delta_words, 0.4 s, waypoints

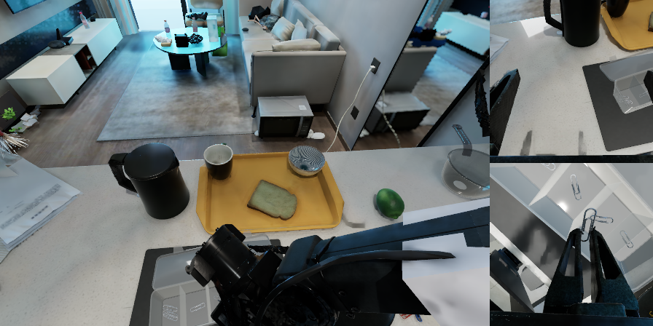R -14 457 88, -26 95 18, 61 1 79, 7. L -285 288 -23, 7 26 96, 99 8 -9, 101. Camera 573, 0 74 68, 100 0 0

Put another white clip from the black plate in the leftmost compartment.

R left 114 down 11 near 8 tipaway 7 ccw 21 tipleft 4 close 7 L down 3 tipaway 0
